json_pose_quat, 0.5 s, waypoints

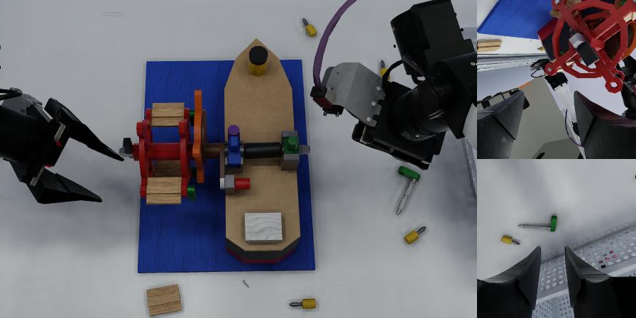R 323 -213 119, 20 19 -96, 94 -32 13, 28. L 265 175 145, -2 -69 -72, 77 -47 43, 55. Camera 4 4 860, 37 0 -93, 2 -100 1
{"right": {"position": [0.323, -0.213, 0.119], "rotation": [0.018, -0.801, -0.583, -0.135], "gripper": 0.028}, "left": {"position": [0.265, 0.175, 0.145], "rotation": [0.334, 0.841, 0.391, -0.166], "gripper": 0.055}}

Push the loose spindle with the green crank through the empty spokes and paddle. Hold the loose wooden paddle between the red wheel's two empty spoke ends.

{"right": {"position": [0.329, -0.238, 0.074], "rotation": [-0.019, -0.852, -0.522, -0.041]}, "left": {"position": [0.238, 0.169, 0.133], "rotation": [0.357, 0.925, 0.130, -0.012], "gripper": 0.056}}
